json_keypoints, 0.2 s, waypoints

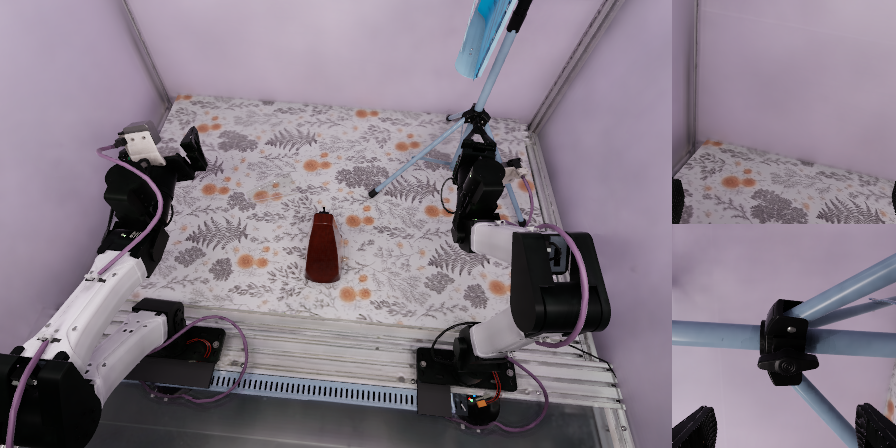R 438 -298 231, 99 -13 0, -1 -8 -100, 58. L 321 323 293, 99 12 2, 11 -97 19, 93. Camera -182 -34 840, 53 3 -85, 9 -100 2
{"right": {"points": [318.8, -281.9, 231.2, 438.1, -294.9, 270.5, 437.4, -301.0, 192.5]}, "left": {"points": [202.3, 308.9, 290.3, 327.9, 268.2, 304.1, 314.9, 378.7, 282.4]}}

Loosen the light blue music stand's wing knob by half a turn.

{"right": {"points": [320.8, -282.0, 230.3, 440.4, -294.8, 268.2, 439.1, -300.7, 190.8]}, "left": {"points": [202.3, 308.9, 290.4, 327.9, 268.2, 304.3, 314.9, 378.7, 282.7]}}
